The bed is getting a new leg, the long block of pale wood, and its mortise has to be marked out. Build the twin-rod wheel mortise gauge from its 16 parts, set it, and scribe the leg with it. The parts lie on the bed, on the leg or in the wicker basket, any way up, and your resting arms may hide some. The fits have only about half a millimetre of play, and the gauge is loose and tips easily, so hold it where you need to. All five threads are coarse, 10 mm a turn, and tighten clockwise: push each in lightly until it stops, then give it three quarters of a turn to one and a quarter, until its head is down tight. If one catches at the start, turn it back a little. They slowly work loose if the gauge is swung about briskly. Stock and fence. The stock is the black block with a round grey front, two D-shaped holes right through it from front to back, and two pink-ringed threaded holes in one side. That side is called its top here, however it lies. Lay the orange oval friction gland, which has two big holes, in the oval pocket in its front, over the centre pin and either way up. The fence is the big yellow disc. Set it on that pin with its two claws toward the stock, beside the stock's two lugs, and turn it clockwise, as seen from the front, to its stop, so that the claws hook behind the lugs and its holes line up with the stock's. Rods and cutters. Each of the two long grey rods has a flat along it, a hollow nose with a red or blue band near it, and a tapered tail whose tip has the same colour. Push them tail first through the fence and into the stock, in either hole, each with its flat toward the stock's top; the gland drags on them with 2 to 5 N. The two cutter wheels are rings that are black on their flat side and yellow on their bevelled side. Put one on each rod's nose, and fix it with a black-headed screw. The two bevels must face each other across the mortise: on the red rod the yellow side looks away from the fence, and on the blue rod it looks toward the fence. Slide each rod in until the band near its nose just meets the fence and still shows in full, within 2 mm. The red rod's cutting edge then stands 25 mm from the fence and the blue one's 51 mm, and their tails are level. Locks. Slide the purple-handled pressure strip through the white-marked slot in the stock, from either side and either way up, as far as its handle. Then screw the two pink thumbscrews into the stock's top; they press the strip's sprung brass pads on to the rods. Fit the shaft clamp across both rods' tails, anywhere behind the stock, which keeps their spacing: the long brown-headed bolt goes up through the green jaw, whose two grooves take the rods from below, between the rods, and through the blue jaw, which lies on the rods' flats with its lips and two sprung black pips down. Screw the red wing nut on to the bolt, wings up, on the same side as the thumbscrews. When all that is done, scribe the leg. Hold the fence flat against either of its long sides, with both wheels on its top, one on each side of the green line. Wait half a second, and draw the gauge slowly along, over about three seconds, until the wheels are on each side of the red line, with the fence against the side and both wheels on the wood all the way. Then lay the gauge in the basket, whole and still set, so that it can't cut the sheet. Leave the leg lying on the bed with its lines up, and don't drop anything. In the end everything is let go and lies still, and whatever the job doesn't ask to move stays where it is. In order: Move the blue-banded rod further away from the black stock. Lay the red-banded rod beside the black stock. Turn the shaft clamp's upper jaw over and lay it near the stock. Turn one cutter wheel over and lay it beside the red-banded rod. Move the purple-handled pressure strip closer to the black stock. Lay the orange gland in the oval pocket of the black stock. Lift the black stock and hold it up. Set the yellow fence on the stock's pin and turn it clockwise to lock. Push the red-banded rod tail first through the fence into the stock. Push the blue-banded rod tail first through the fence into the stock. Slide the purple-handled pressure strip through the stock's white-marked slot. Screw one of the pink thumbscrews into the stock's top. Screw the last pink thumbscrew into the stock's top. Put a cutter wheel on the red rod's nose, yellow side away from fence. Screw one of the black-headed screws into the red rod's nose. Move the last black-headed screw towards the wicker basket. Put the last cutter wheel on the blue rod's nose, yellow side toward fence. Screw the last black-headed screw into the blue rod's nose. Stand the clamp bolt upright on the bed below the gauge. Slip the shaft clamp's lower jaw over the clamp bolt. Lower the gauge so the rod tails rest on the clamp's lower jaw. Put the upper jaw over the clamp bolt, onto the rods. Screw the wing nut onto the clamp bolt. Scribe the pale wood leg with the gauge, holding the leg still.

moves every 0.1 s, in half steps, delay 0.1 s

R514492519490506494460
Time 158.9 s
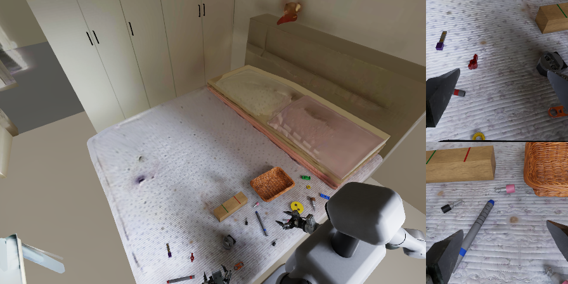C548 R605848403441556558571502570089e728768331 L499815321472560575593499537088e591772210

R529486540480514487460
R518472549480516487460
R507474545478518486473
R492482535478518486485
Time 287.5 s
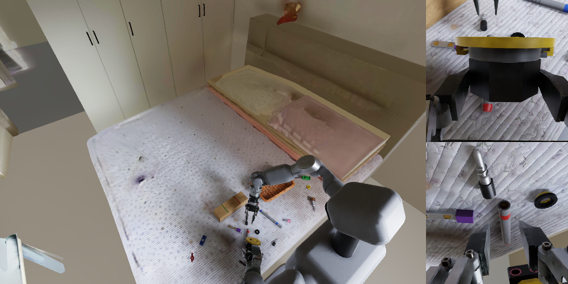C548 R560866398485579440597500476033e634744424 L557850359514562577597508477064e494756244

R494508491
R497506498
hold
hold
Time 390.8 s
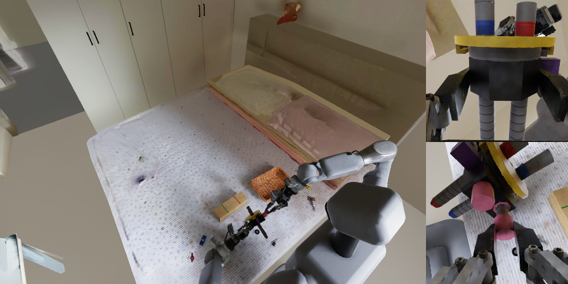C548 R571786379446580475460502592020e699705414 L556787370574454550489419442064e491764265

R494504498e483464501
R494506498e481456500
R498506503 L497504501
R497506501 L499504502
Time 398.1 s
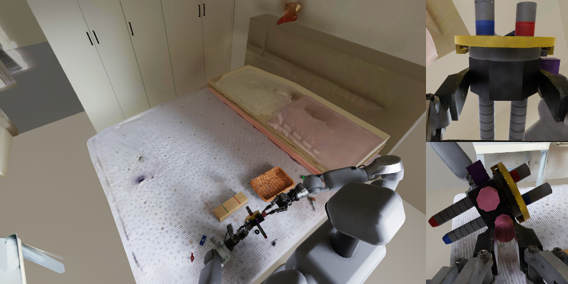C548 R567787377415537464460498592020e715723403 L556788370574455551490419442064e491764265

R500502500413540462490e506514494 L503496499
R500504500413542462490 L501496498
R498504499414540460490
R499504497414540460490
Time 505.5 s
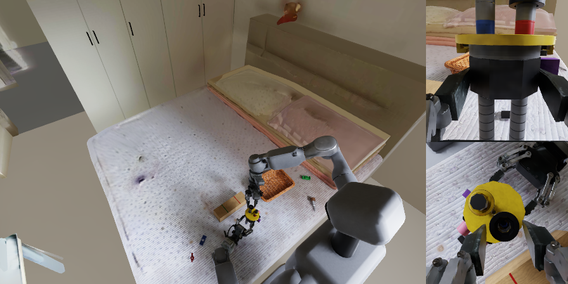C548 R559819403497592461402491484041e642710427 L559838398564496576576499435064e527799263

R503450525
R508452529
R531476534515496507491 L493494500506496506490e514506490
R551498535526492512491 L484486499512492515490e518506483
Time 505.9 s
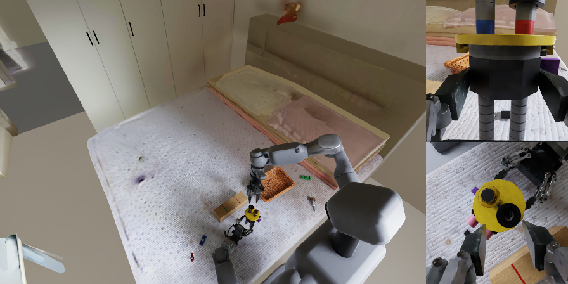C548 R561812408497593463402490484040e647707427 L559838398564496576576500436064e527799263

R545500512517494506493 L485484502511494509490
R543510506517492506500 L479486499508494510490
R551524516526490512500 L473494495508490514490
R546520506516494508500 L477494492505492510490e514502478
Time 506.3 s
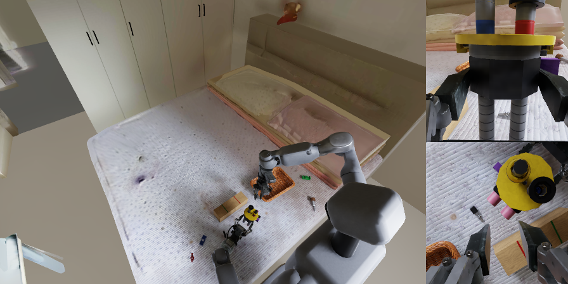C548 R570814414492597479404487476032e659704426 L556836398561497579579512440064e529800260

R545524500519492507500 L490496496e518506490
R547534511530488512500 L499494502
R556544498530488512500e575526490 L499496502
R552546493530488512500e569532489
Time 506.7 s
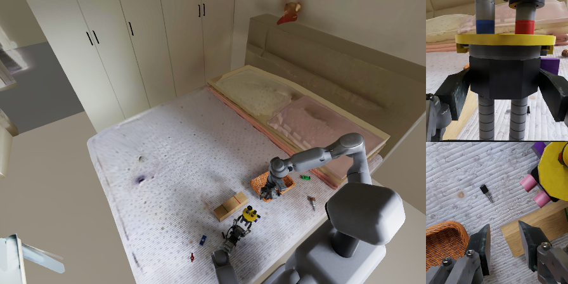C548 R579821418485599499407485467032e671705425 L554836397559497581580515442064e531800258

R547552482527488513500
R546556479526488512500 Le516508501
R541560476527488510500 Le521510501
R538564474529488511500
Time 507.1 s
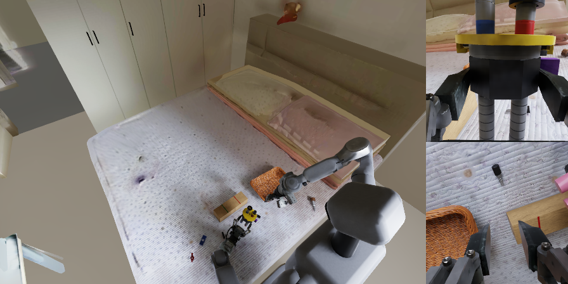C548 R587830420474594521412486455032e681712423 L554836397559497580580515442064e532800258

R532570468527486510500
R532576464525488509500
R525578461528488508500e464580513
R524582458528488508500e460602508 Le521508501
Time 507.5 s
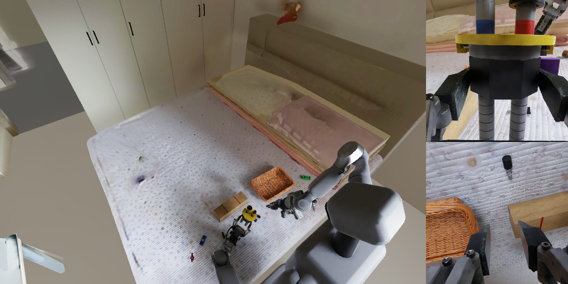C548 R590841418461583541418489444032e679721425 L554836397559497581580515442064e533801258

R520560465512494503500 Le522510502
R514560466511494502500
R493556477524490511500e469600490
R508560469517492503500e493596481
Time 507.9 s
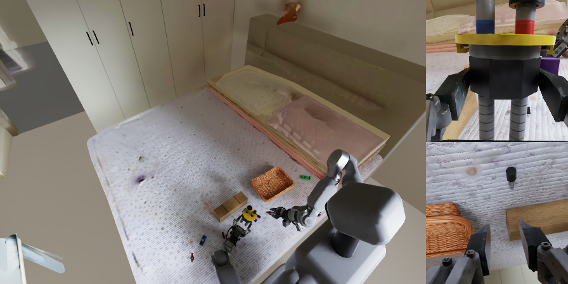C548 R591852413453572551422493438032e672737425 L554835397559497581580515442064e535802258

R507556471512498503500
R487542480515496507500
R489544476512494503500e501574472 Le519508503
R494536484511496502500e525566468 Le521510504
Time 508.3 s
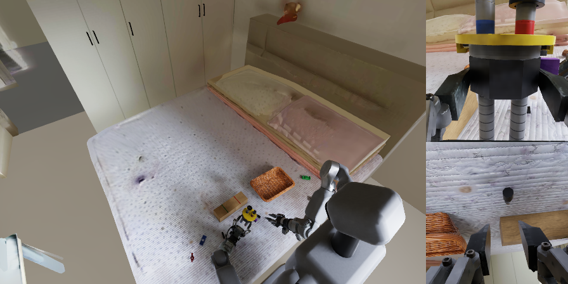C548 R590861409448563557425498434032e668753422 L554836397559497580580515442064e536802258

R504526490506500502500
R497520498
R489516502e525522483
R487510506e537524479
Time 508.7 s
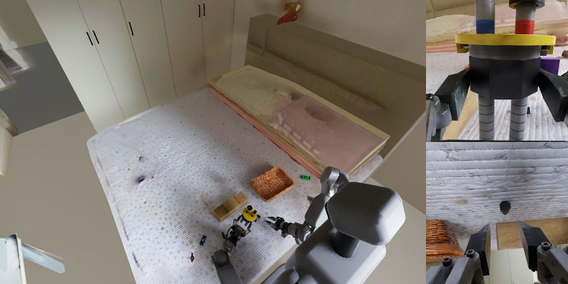C548 R589866407446560559426500432032e671761418 L554835398559497581580515442064e538803259

R497510508
R496510507 Le519508503
R494510506e526518481 Le521508504
R491510504e534522476
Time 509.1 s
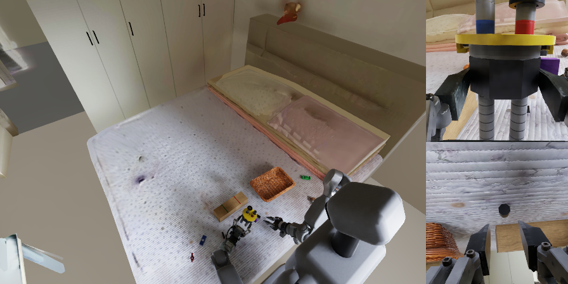C548 R587868408446560559426500432032e675764415 L554836397559497580580515442064e539804259

R500508504
hold
hold
hold
